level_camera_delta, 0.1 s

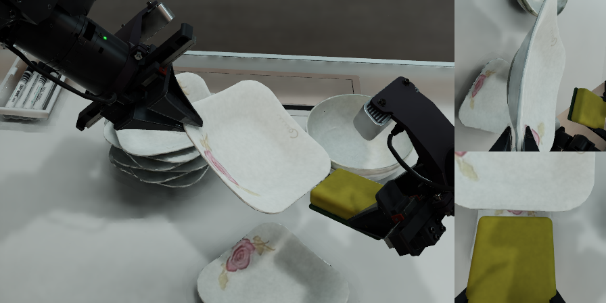R 144 403 296, -53 79 31, 66 15 73, 47. L -41 378 391, 70 71 4, 71 -70 -7, 9. Camera 609, 0 74 68, 100 0 0

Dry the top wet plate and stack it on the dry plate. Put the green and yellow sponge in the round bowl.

R505494513522497502456 L493488501498492492491
